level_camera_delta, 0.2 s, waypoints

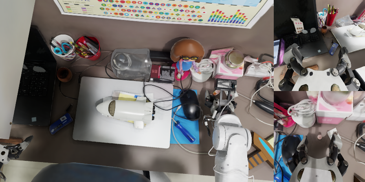R 309 991 233, 7 64 76, 100 0 -9, 79. L -404 879 87, 32 26 91, 94 2 -33, 120. Camera 1029, 0 97 24, 100 0 0

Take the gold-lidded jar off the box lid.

R500500500500500500504
